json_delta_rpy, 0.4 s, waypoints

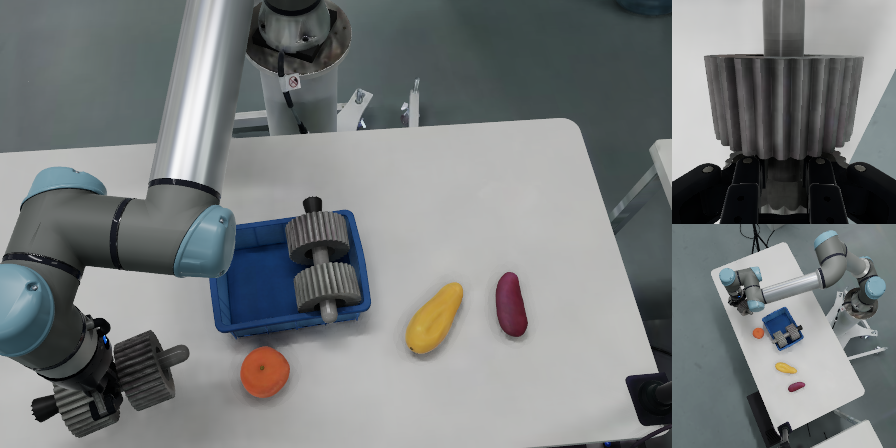R 793 99 132, -2 1 -100, 70 72 -1, 25. Camera 850 440 966, -42 -17 -89, -39 92 1

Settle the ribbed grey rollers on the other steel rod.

{"arm": {"position": {"x": -122.8, "y": 69.4, "z": 38.6}, "rotation": {"roll": 0.1, "pitch": -0.5, "yaw": 33.4}, "grip": 0.00}}
